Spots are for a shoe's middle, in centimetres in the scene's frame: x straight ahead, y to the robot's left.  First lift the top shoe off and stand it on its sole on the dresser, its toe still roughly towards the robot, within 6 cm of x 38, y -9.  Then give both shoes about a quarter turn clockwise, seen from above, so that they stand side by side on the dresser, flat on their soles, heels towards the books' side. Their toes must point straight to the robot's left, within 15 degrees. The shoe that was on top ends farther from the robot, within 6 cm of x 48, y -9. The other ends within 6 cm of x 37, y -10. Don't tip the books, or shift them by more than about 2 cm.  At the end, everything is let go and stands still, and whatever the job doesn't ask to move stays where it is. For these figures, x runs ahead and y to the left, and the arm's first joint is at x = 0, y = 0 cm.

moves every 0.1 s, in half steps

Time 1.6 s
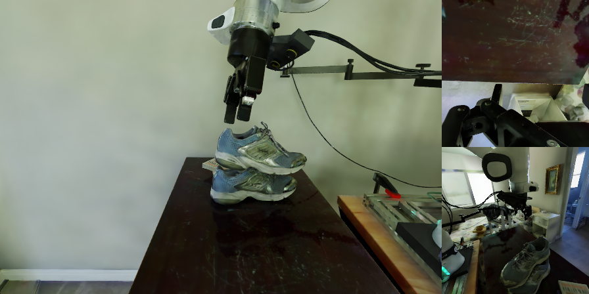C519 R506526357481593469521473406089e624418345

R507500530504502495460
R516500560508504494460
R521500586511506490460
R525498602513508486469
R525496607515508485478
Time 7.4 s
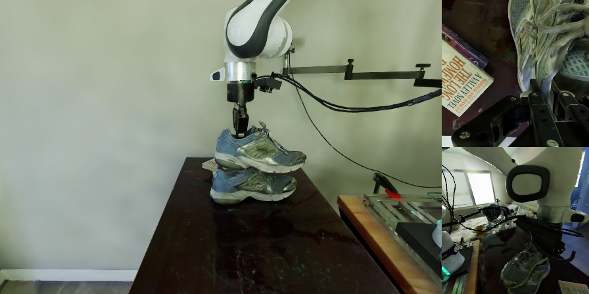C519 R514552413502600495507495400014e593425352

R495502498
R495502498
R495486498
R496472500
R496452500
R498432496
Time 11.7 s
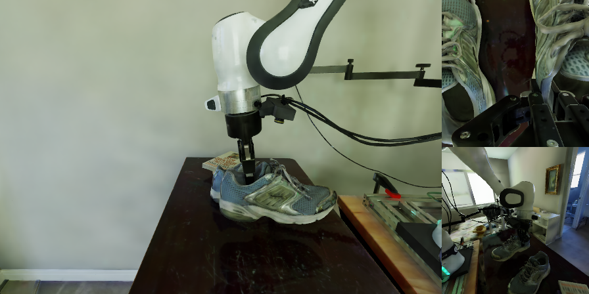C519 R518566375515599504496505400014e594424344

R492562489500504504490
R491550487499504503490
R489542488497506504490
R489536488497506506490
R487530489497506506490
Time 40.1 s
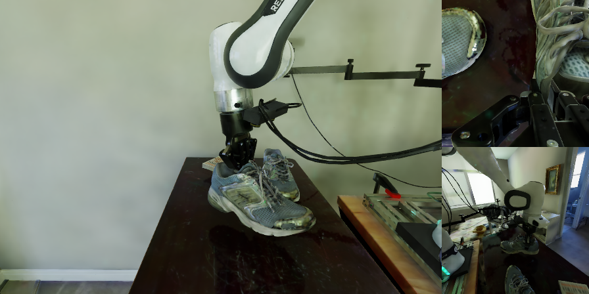C519 R514566383513599495434505425014e588426344

R490500507497556499490
R491500505497556499490
R490500503496556500490
R491500500496558500490
R490502498496558500490
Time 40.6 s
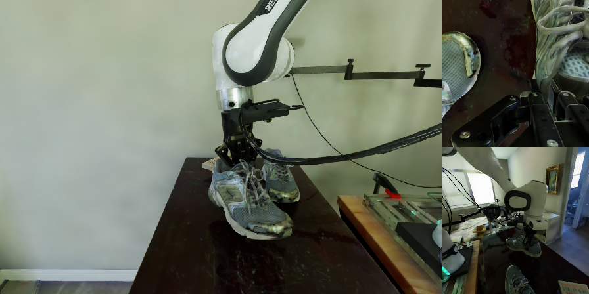C519 R514566384511599492413506451014e588426344

R489504497497556499490
R489508492497556499490
R488514490498556501490
R487530489498552501490
R486540491499548503490
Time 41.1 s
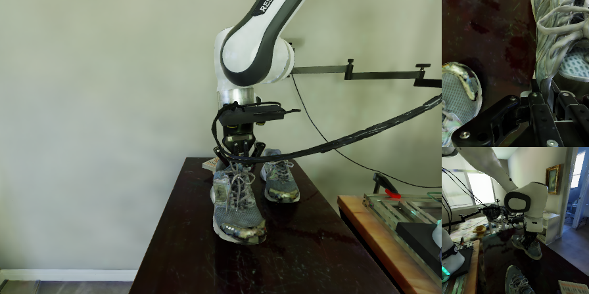C519 R513567383510599488402507479014e587427344

R488544495501538502490
R490544498501526502490
R490540498500516504490
R488534499500512504490
R488528499500508504490
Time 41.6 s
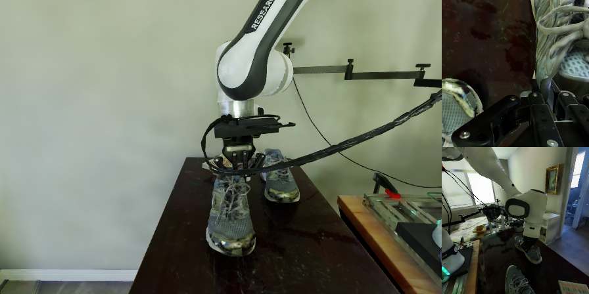C519 R513574383509599487401508494014e582429343

R487526498500506504490
R487526498498506505490
R485526497498504505490
R486520499498504505490
R487514500499502507490
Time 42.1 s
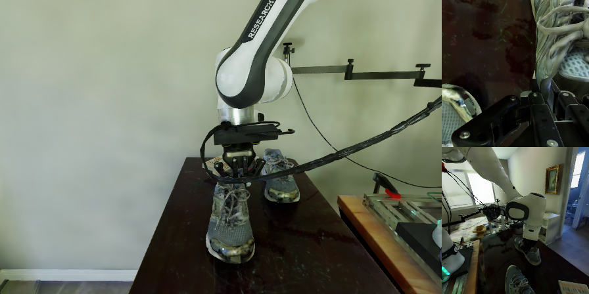C519 R514577382509599487400509496014e579431342

R486510503499502507490
R486510503499502507490
R486510503499502507490
R486510503499502507490
R486510503499502507490
R486510503499502507490
R486510503499502507490
R486510503499502507490
R486510503499502507490
R486510503499502507490
R486510503499502507490
R486510503499502507531
R486510503499502507532
R486510503499502507531
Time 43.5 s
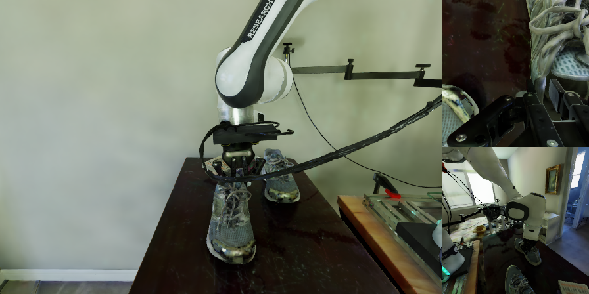C519 R512577382508599487400507497027e579431342

R492510502497500504522
R498510501498500501514
R501506502500500500505
R499504503
hold
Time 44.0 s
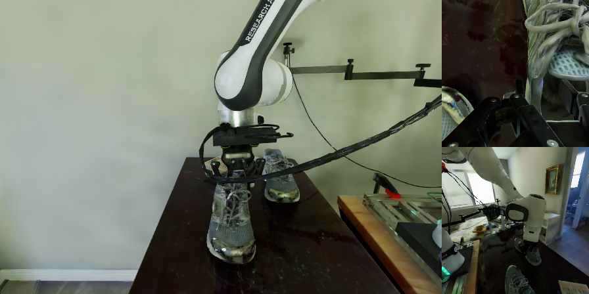C519 R512579382506599487400506497045e579431343

hold
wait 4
R502458499
R502418499
R515388519
R535368536497504499500
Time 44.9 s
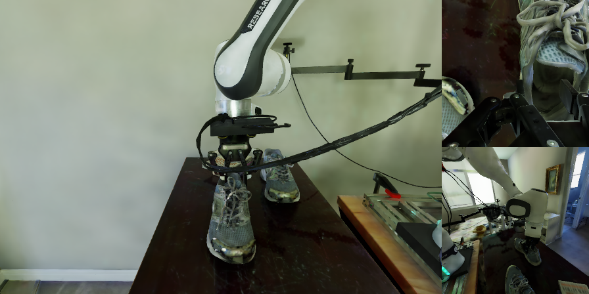C519 R510571385505599488400505496045e582429343

R553388553496508497500
R567418562496510497500
R571448562497510495500
R575472565497508495500
R573486565497506495500
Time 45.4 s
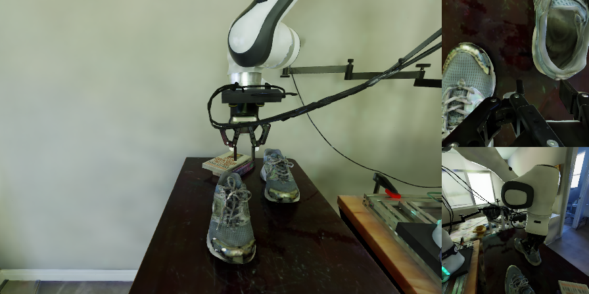C519 R517559399503599487400503503045e592425348

R573490565497504495500
R572490568497504495500
R570492569497504495500
R566492569498504496500
R562494571498504496500
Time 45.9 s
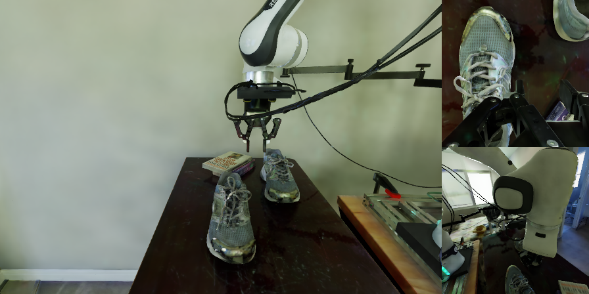C519 R527559413502599487400503507045e594424351

R559494573497504495500
R553496570497504495500
R538498550497504495500
R531500542495502496500
R527500533495502496500
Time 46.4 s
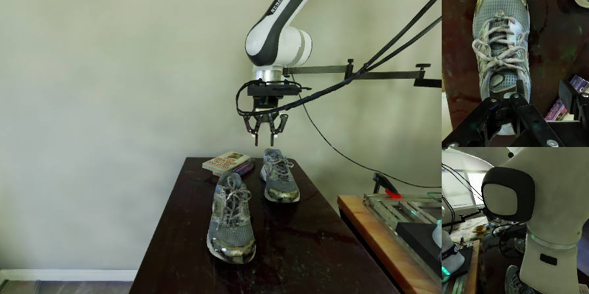C519 R535558426501599488401502510045e594425354

R526500532495502496500
R524498528495502496500
R523498522495502496500
R518496517495502496500
R517496516
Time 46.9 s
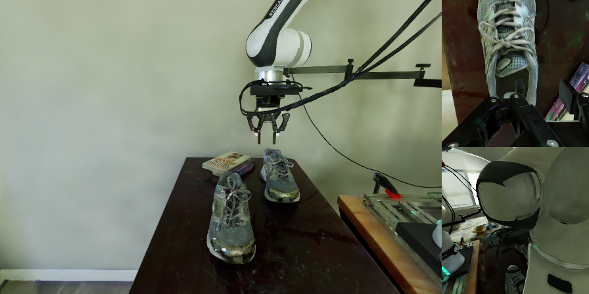C519 R539558432502599488401503511045e592427356

R516496514
R518498513495502498500
R517498511
R514498506
R512496501
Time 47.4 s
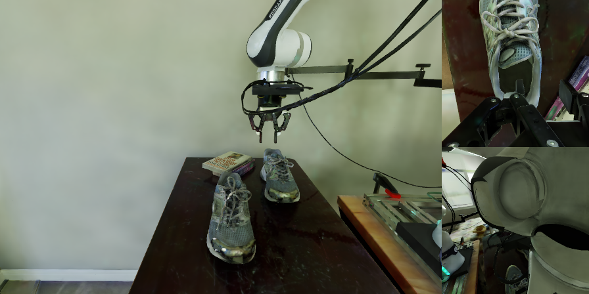C519 R540558435501599487401503512045e591427357

R508496498
R507496496
R507496496
R509496495
R507496496
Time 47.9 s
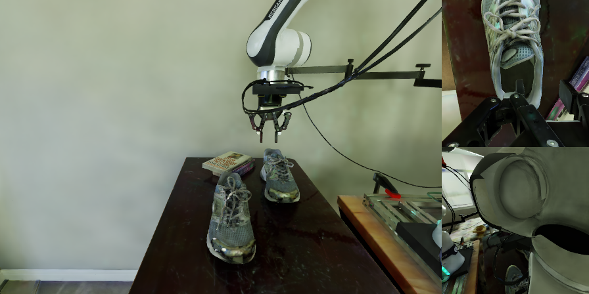C519 R541558435502599486401503512045e590427357

R504498498
hold
hold
hold
hold
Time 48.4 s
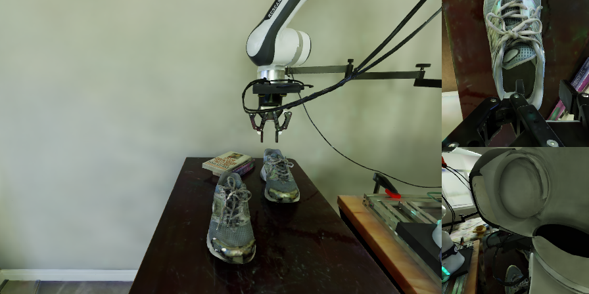C519 R541558434502599485401504512045e590427357

hold
hold
hold
R495528503
R488558504501498502500
R485580506503496501500
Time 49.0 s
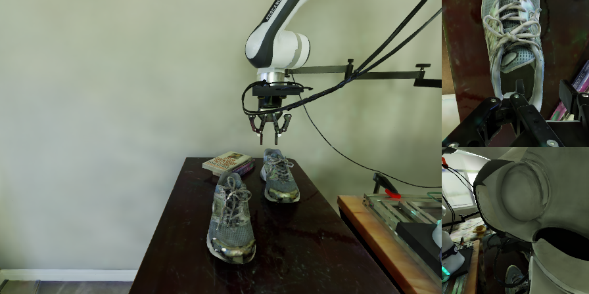C519 R541561433501599484401503512045e588429357

R486598512504496500500
R491606516505496497500
R494596519505498497500
R497580520
R496552518505498502460
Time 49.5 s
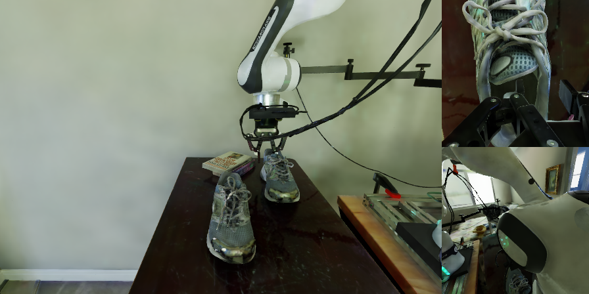C519 R540576433504599484401505511045e577436360

R495526516504498503460
R493510513505500504460
R492502511503500505467
R493502508503500505476
R495502507502500504485
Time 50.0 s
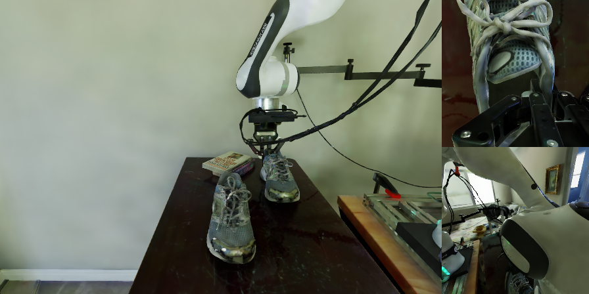C519 R540579434504599484401505510012e575438361

R495502507504500503488
R495502507504500503488
R495502507504500503488
R495502507
R495502507
R495502507
R495502507
R495482507
R495462507
R494432506
R499406503
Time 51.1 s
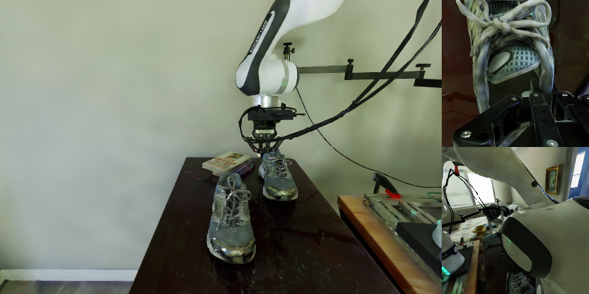C519 R538576436503599486401504510012e576437361

R504414495
R507434487
R509460484
R514478484
R516486483
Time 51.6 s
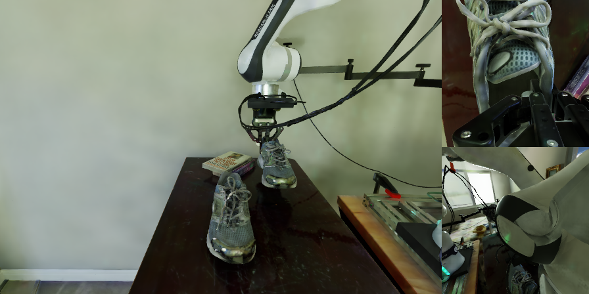C519 R538569437502599486401503510012e581433359

R512486485
R508488489
R503490494
R501494497
hold
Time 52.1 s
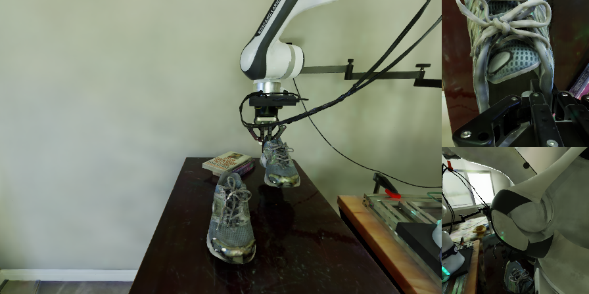C519 R539567435502599486401504510012e583432358

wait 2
R499502503
R499502503
R499502503
R499502503
R499502503
R499502503
R499502503
R493502474
R489502445
R487502428
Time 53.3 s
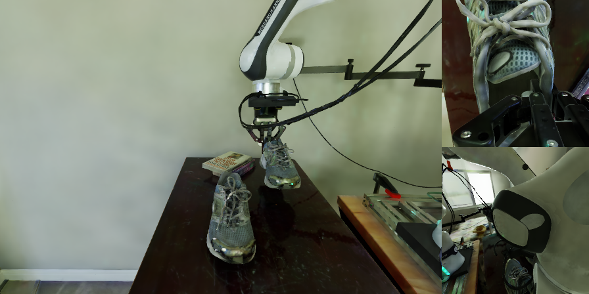C519 R539567433503599485401505510012e583431358

R484500414499502503490
R484496409
R486494410500504504490
R487494407503504505490
R486494405503504505490
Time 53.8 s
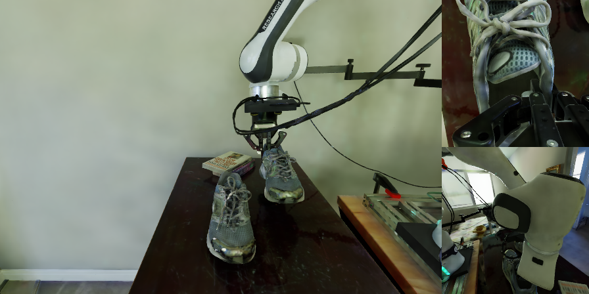C519 R535568415506598483401508510012e587428352

R486496405501504506490
R485500404501504506490
R484504405501502506490
R483506407502502508490
R482514415502502508490
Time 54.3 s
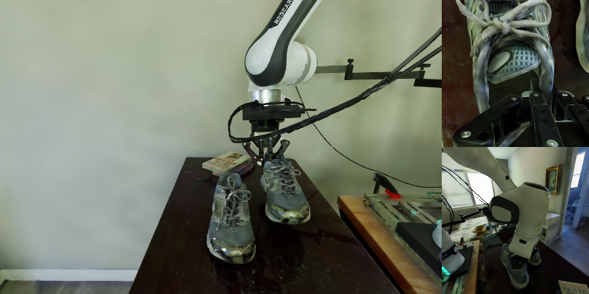C519 R532570397506598483401508511012e592425348

R484520427501504506490
R487520441501504506490
R486520453501504506490
R487516466500506509490
R486518478500506509490
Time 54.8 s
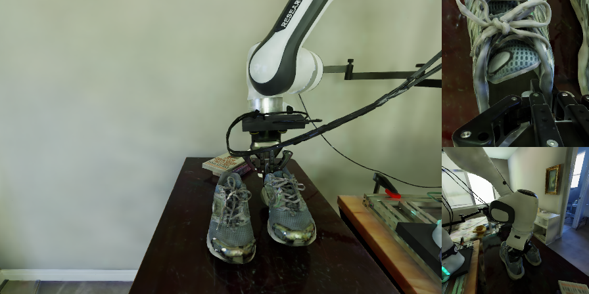C519 R531573387507598483401509510012e592424346

R487520489500506509490
R488522495502504508490
R490526498501504506490
R492530502501502506490
R492532502501500506490
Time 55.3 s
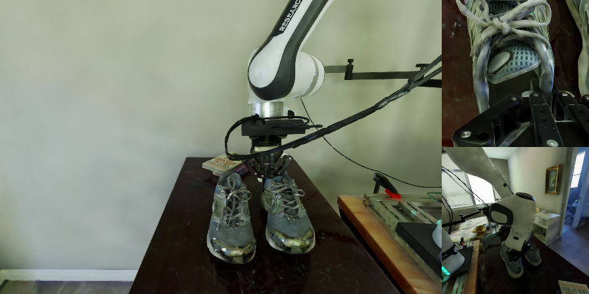C519 R531576384505598482401508513012e591425346

R492530506503500505490
R492524506503500505490
R491516509503500505490
R489512510501502506490
R489508510502502508490
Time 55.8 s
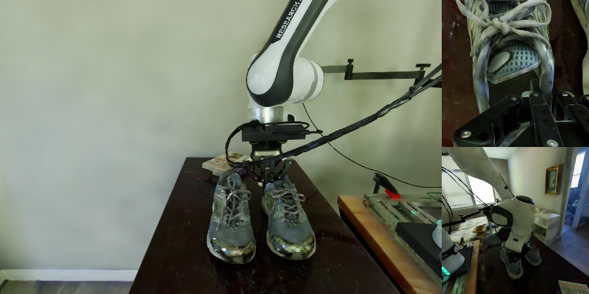C519 R531578384506598483401508512012e588426345

R489508510502502508490
R493508508
R497506504
R499504503
hold
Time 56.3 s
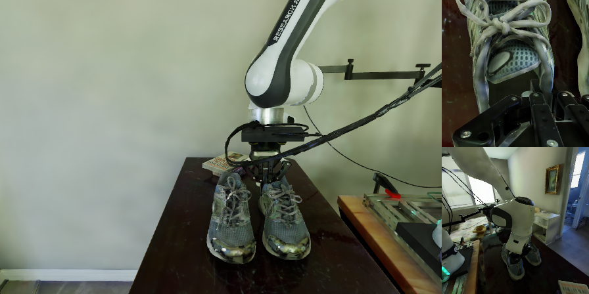C519 R530579385503599483401505513012e587427345

hold
hold
R500500500500500500534
R500500500500498500534
R500500500500498500532
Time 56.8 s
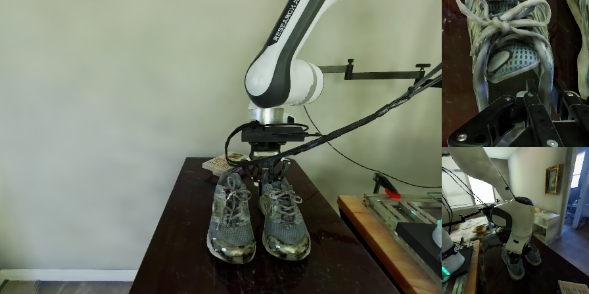C519 R530579385503599483401505513026e587427345

R500500500500500500524
R500500500500500500515
R500500500500500500506
hold
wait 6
R500458500
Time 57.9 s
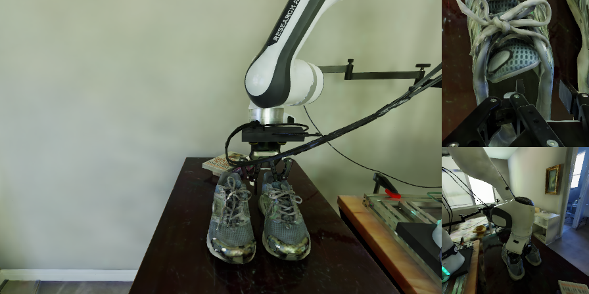C519 R530579385503599483401505513045e589426346

R500418500
R502376499
R505348488
R509334484494504501540
R513332482493504499540
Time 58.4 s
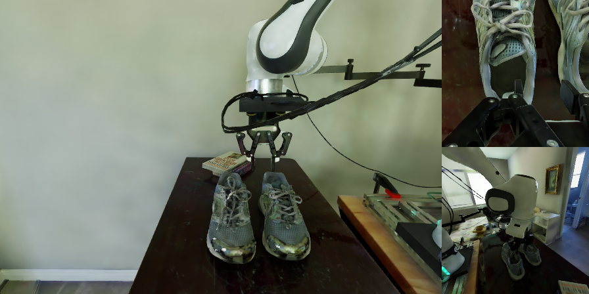C519 R527560387502599485401504511052e605421348

R518336483495504498540
R522340491496504497532
R522388495500504496524
R523432497502504495515
R523472497503502492506
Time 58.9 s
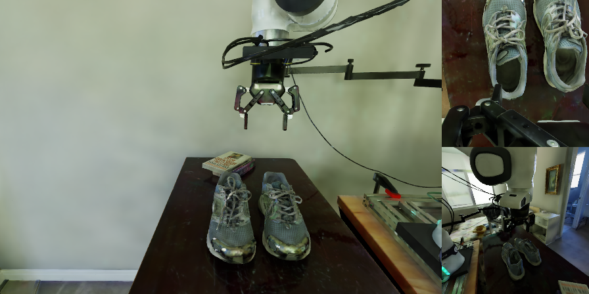C519 R527537385499598482401501512089e626419351

R522494500502502490500
R521502500503502489500
R522502502503502489500
R515500503503502492500
R510498502
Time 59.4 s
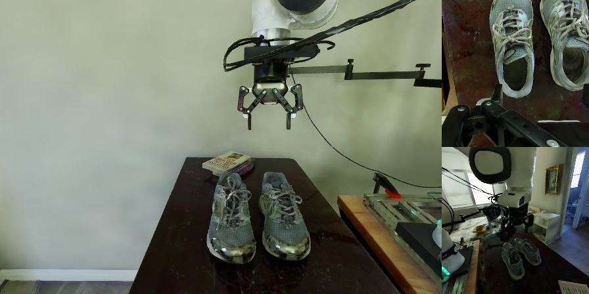C519 R530537385502598483401505513088e626419351

R503498501
hold
R498496501
R497496499
hold
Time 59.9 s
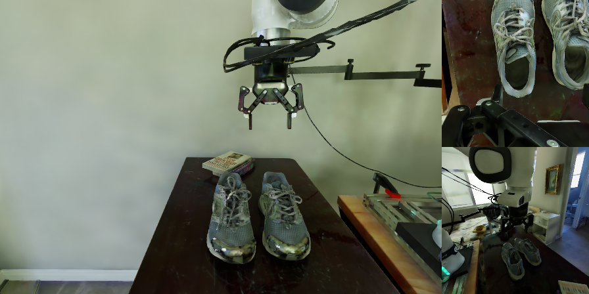C519 R530537385503599483401505513088e626419351

hold
hold
hold
hold
hold
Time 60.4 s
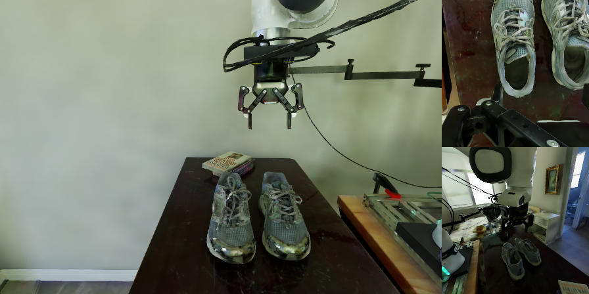C519 R530537385503599483401505513088e626419351

hold
hold
hold
hold
hold
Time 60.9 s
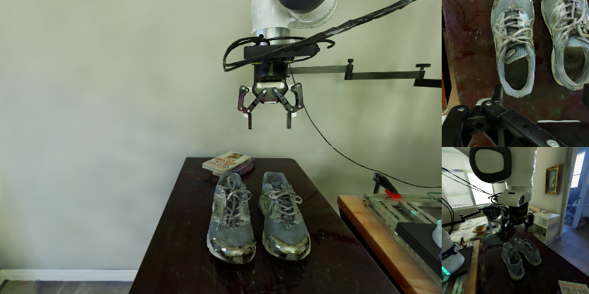C519 R530537385503599483401505513088e626419351

hold
hold
hold
hold
hold
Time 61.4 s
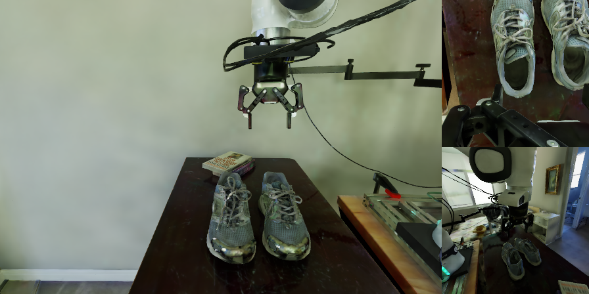C519 R530536385503599483401505513088e626419351

done
